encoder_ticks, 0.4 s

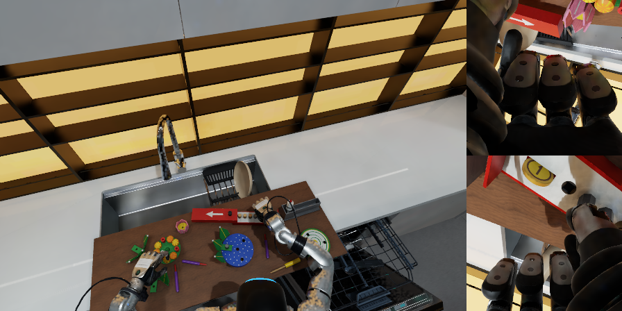R joints -70 -36 60 4 -38 27 47, 399 -47 78, 5 -4 -100, -89 -46 -3, 17, tips 14 -91 142, 11 -119 140, 12 -90 92, 28 -90 92, 44 -95 87. L joints 31 49 72 -16 -19 -19 -69, 170 295 178, 20 -50 -84, 96 -8 28, 20, tips -6 97 134, -8 128 134, 0 97 84, 14 99 85, 28 102 82. Camera -56 61 1038, 63 1 -78, 1 -100 -1
1253,1641,2730,2092,1617,2354,2587,17,14,-91,142,11,-119,140,12,-90,92,28,-90,92,44,-95,87,2396,2607,2870,1862,1829,1829,1268,20,-6,97,134,-8,128,134,0,97,84,14,99,85,28,102,82

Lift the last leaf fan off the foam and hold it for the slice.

1253,1641,2730,2092,1617,2354,2587,21,14,-91,142,11,-119,140,12,-90,92,28,-90,92,44,-95,87,2309,2582,2764,1779,1853,1697,1309,24,-6,97,134,-8,128,133,0,97,84,14,99,85,28,102,82
